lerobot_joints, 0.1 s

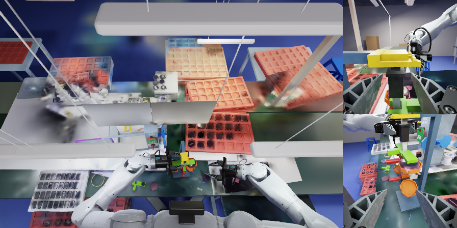R joints -12 5 -20 -117 56 -12 48, 275 -157 242, 16 89 -42, 98 -19 -3, 45. L joints 82 -38 -58 -116 -45 1 -45, 309 -23 297, 10 -99 -4, -100 -10 -1, 46. Camera 30 56 1284, 49 0 -87, 1 -100 1
{"right_j1.pos": -12.0, "right_j2.pos": 5.0, "right_j3.pos": -20.1, "right_j4.pos": -117.1, "right_j5.pos": 56.4, "right_j6.pos": -11.6, "right_j7.pos": 47.7, "right_grip.pos": 54, "left_j1.pos": 81.5, "left_j2.pos": -38.2, "left_j3.pos": -57.5, "left_j4.pos": -115.6, "left_j5.pos": -45.2, "left_j6.pos": 1.1, "left_j7.pos": -44.8, "left_grip.pos": 55}

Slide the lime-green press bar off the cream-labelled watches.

{"right_j1.pos": -7.5, "right_j2.pos": -10.0, "right_j3.pos": -15.6, "right_j4.pos": -107.8, "right_j5.pos": 60.7, "right_j6.pos": -8.2, "right_j7.pos": 57.6, "right_grip.pos": 53, "left_j1.pos": 85.1, "left_j2.pos": -31.5, "left_j3.pos": -61.7, "left_j4.pos": -115.8, "left_j5.pos": -49.6, "left_j6.pos": -2.2, "left_j7.pos": -48.0, "left_grip.pos": 74}
